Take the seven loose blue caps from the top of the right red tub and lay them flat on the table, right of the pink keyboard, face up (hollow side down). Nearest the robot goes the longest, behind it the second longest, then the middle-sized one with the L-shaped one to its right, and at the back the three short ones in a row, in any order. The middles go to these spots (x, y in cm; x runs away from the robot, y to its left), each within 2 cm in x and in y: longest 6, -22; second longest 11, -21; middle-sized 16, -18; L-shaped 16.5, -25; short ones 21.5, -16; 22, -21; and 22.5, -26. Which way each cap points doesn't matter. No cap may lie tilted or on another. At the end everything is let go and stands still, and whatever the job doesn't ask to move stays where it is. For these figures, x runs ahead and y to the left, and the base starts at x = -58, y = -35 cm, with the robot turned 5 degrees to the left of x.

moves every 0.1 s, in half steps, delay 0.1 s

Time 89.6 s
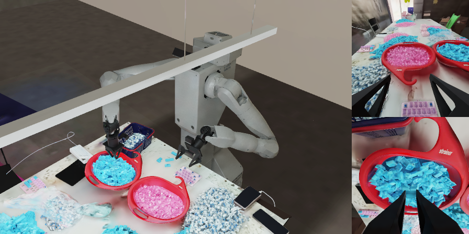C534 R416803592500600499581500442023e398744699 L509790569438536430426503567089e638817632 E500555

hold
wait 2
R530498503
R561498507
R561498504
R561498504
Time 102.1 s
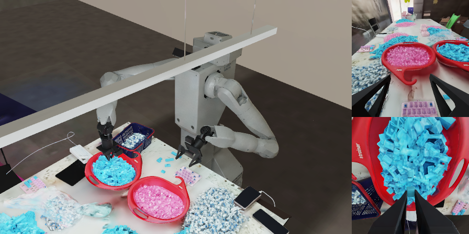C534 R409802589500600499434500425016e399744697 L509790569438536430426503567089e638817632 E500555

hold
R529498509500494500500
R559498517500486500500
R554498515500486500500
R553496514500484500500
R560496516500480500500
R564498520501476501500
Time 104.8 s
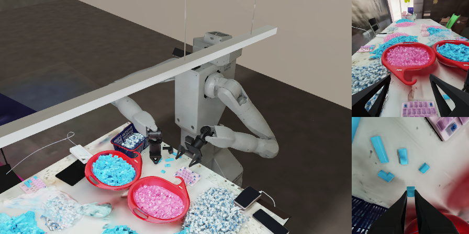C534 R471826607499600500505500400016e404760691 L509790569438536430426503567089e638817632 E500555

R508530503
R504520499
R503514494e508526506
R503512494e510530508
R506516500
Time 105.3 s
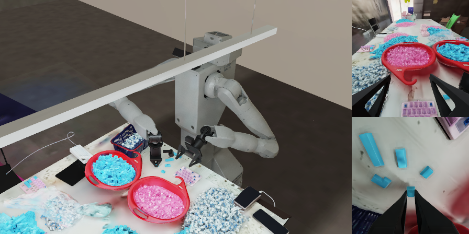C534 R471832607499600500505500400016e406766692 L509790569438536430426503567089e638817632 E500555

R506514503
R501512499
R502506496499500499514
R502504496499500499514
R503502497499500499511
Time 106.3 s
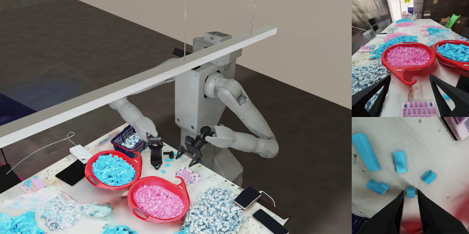C534 R472836608501600501505500400030e407771694 L509790569438536430426503567089e638817632 E500555

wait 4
R500482497
R501466499
R497438497500492500509
R493414495499484501509
R485394489499474501505
R477386486497470500500
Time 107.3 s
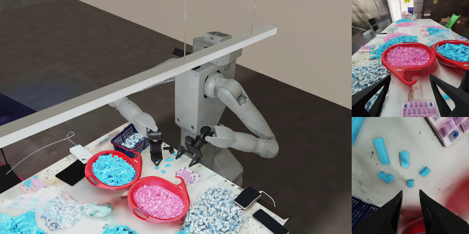C534 R472824608500600501513501401038e405765692 L509790569438536430426503567089e638817632 E500555

R457392482497468500500
R443398479499468501500e476406506
R435432478500472503500e478414509
R425448471499474501500e482428510
R425462468497478500500
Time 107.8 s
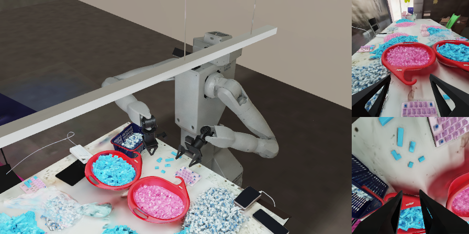C534 R463802603500600501541501409038e401750692 L509790569438536430426503567089e638817632 E500555

R428482474499482501500
R430496477500480500500
R430500474500478500500
R428500474500480500500e495480507
R428498474500480500500e496478504
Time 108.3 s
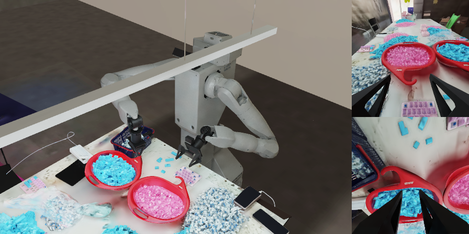C534 R445800597499600500559501419038e400744694 L509790569438536430426503567089e638817632 E500555

R428492474499480499500
R429494472499480499500
R426496472499480499500
R429496472499480499500
R432506473500484500500
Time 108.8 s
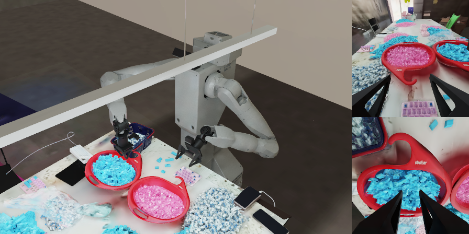C534 R426800590500600501575501434038e399742695 L509790569438536430426503567089e638817632 E500555

R436512474500488500500
R447516478500490500500
R471512483499494499500
R489522491
R502528496
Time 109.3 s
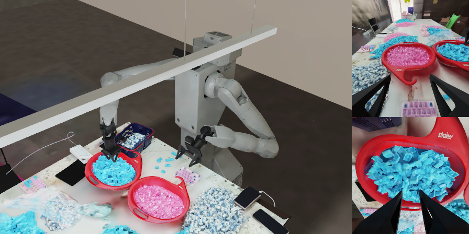C534 R413803586499600500579500438038e400743694 L509790569438536430426503567089e638817632 E500555

R503530497
R506524497
R503518497
R500512497
R503512497
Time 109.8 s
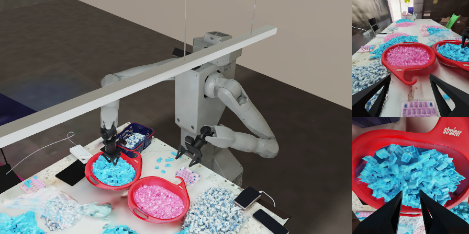C534 R413808586500600500579500439038e400746693 L509790569438536430426503567089e638817632 E500555

R503512497
R504516499
R504514499
R504510499
R503504497
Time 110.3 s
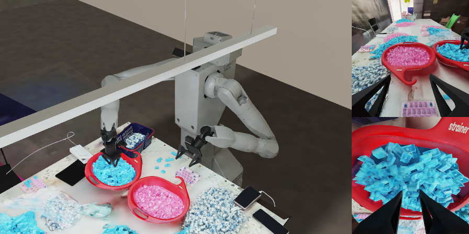C534 R413811586500600500579500439038e400748693 L509790569438536430426503567089e638817632 E500555

hold
hold
hold
hold
hold
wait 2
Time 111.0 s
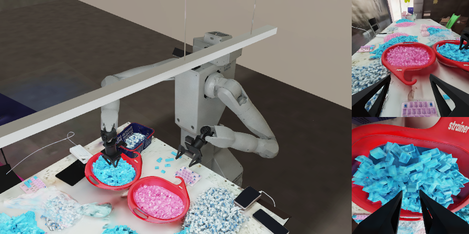C534 R413811585500600499579500439038e401748693 L509790569438536430426503567089e638817632 E500555

hold
R501506501
R503514500
R503518500
R503518500
R503512500
R501508501
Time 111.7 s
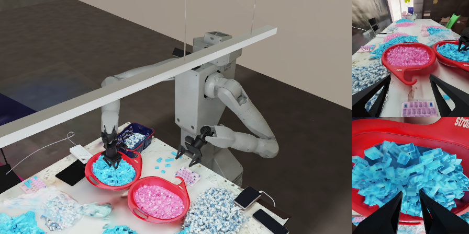C534 R414814585500600499579500439038e401749693 L509790569438536430426503567089e638817632 E500555

Re504514499
R500504500e504514499
R501508504503500500478
R500502503501500499478
R503502500501500499488
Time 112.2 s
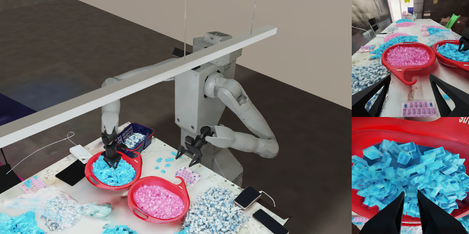C534 R413815585499600499579500439027e401751693 L509790569438536430426503567089e638817632 E500555

R503502500501500499491
R503502500501500499490
R503500503500500500490
R500486503
R497472503
R499450501
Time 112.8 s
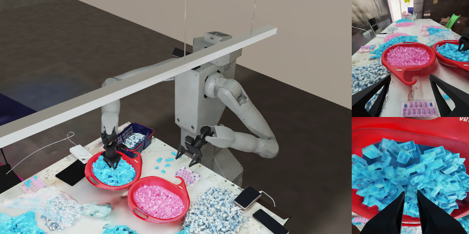C534 R413814585500600500579500439027e401750692 L509790569438536430426503567089e638817632 E500555

R500432500
R501438501
R503448503
R500472506
R497490506
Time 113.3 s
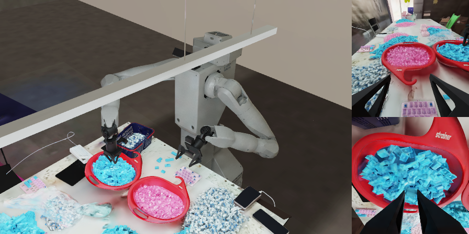C534 R415802584499600499580500440027e401745692 L509790569438536430426503567089e638817632 E500555

R497496503
R497498503
R497498503
hold
hold
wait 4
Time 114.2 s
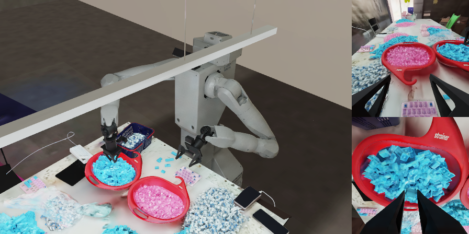C534 R415802585500600500580500440027e400745693 L509790569438536430426503567089e638817632 E500555

hold
R526498517501506499490
R552498531500512500490
R552498531500510500490
R551500532500512500490
R555500537500518500490
R560500543500522500490
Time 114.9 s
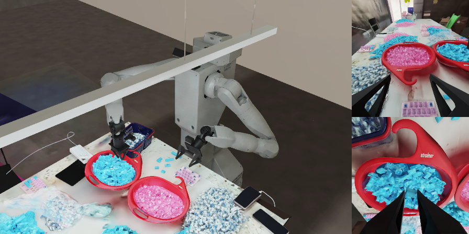C534 R426802591500600500572500431027e399745696 L509790569438536430426503567089e638817632 E500555

R565500541500520500490
R566498540500520500490
R566498540500520500490
R565498541500520500490
R565498541500520500490e497492508
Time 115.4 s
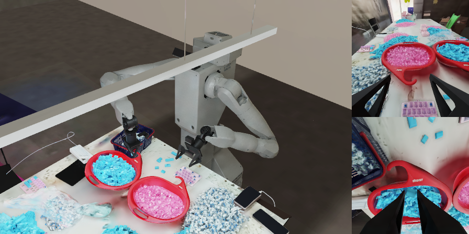C534 R441802601499600500557500418027e398746700 L509790569438536430426503567089e638817632 E500555

R565498541500522500490e497492506
R560514537500522500490
R555528531499520499490
R552538528499520499490
R543556526500516500490
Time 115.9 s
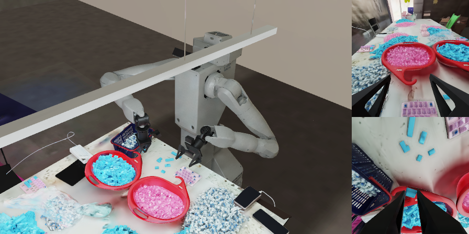C534 R457807611500600500537500407027e398748702 L509790569438536430426503567089e638817632 E500555

R534566520500510500490
R529568514499508501490
R522568510
R515560505e513556505
R511550501e514556506
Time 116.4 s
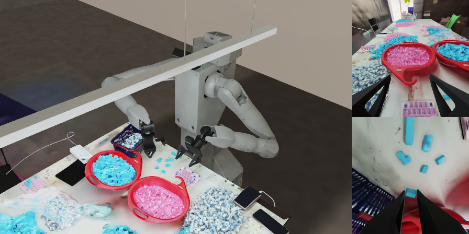C534 R462822616499600500530501405027e399755703 L509790569438536430426503567089e638817632 E500555

R513546505
R507536502
R504522496
R503518494e510528502
R503516494e510530505
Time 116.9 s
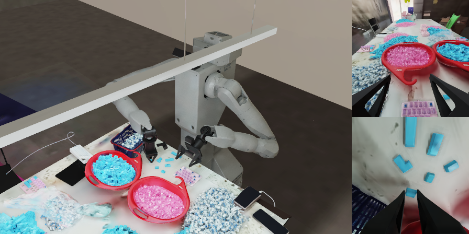C534 R463830616500600500530501405027e401764704 L509790569438536430426503567089e638817632 E500555

R507522502
R504514499
R500508494
R502510496
R503506494499500499514
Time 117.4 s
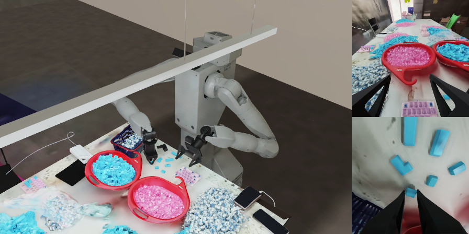C534 R463834617500600501530501405027e402768705 L509790569438536430426503567089e638817632 E500555

R504504496500500500511e507518502
R503502494499498501508e506514500
R506502497
R503496494
R500494494
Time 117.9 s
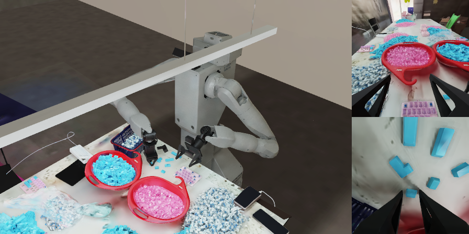C534 R463836617500600501530501405037e403770705 L509790569438536430426503567089e638817632 E500555

R502496496
R503496494
R500496494
R500496494
R500496494
R500496494
R502496493
R502496496
R503496497
R500496497
R500496497
R500496497
R500498497
hold
R501498499
R501496499
R501496499
R500498497
hold
R501482499
R501464499
R503434500
R504408502
R513386505499500499540
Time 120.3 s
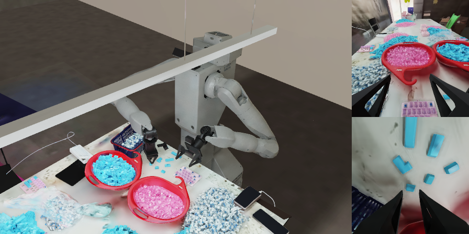C534 R464826616500600501532501405037e401766704 L509790569438536430426503567089e638817632 E500555

R518380511499502499540
R529384523500500500539e482412484
R535388527500500500519e483402481
R552390539500500503508e487400477
R569394546e494408473
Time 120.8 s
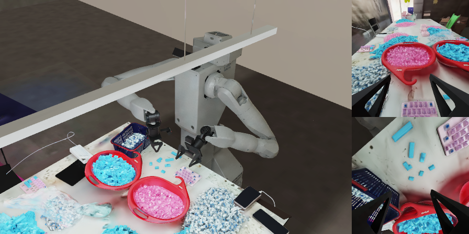C534 R472800622501600501530501405088e399752700 L509790569438536430426503567089e638817632 E500555

R553434535
R530472518
R519498515e499460493
R515500513e499454496
R510488508
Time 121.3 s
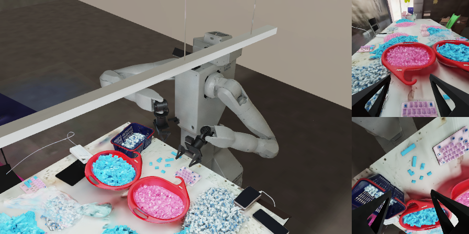C534 R480793628500600502530502405089e398740697 L509790569438536430426503567089e638817632 E500555

R513482505
R517492509
R512496508e500474494
R507498505e500474497
R500494500
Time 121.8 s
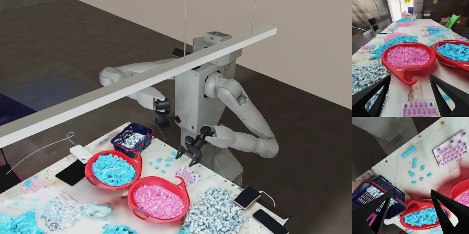C534 R482791629500600501531501405089e398735696 L509790569438536430426503567089e638817632 E500555

R501494499
hold
hold
hold
hold
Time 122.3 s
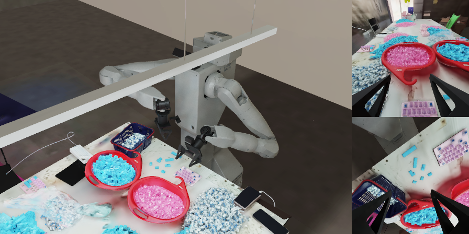C534 R482791629499600501530501405089e398733696 L509790569438536430426503567089e638817632 E500555

hold
hold
hold
hold
hold
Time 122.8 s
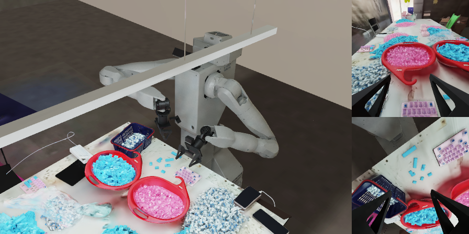C534 R482791629499600501530501405089e398733696 L509790569438536430426503567089e638817632 E500555

hold
hold
hold
hold
hold
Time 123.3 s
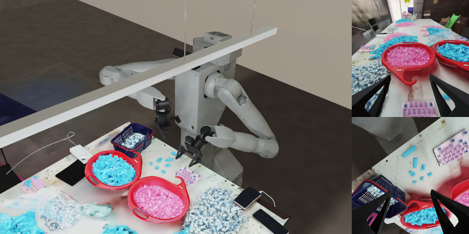C534 R482791629499600501530501405089e398733696 L509790569438536430426503567089e638817632 E500555

done
